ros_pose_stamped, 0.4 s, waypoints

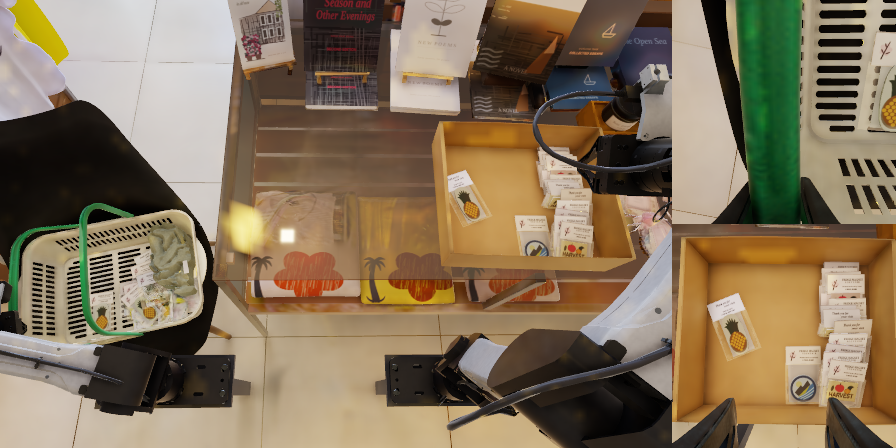R 252 -377 272, 49 0 -87, 0 -100 0, 44. L 115 648 -248, 19 5 -98, 23 -97 -1, 21. Camera -22 -9 752, 37 -4 -93, -1 -100 4
right_pose: {position: {x: 0.2518, y: -0.3766, z: 0.2717}, orientation: {x: 0.968, y: -0.002, z: 0.252, w: 0.001}}
right_gripper: {position: 0.0444}
left_pose: {position: {x: 0.1152, y: 0.6476, z: -0.2484}, orientation: {x: -0.989, y: -0.113, z: -0.098, w: 0.016}}
left_gripper: {position: 0.0208}

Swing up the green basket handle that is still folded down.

right_pose: {position: {x: 0.2516, y: -0.3765, z: 0.2716}, orientation: {x: 0.968, y: -0.002, z: 0.251, w: 0.001}}
right_gripper: {position: 0.0449}
left_pose: {position: {x: 0.1218, y: 0.6322, z: -0.1896}, orientation: {x: -0.989, y: -0.109, z: -0.102, w: 0.015}}
left_gripper: {position: 0.0192}
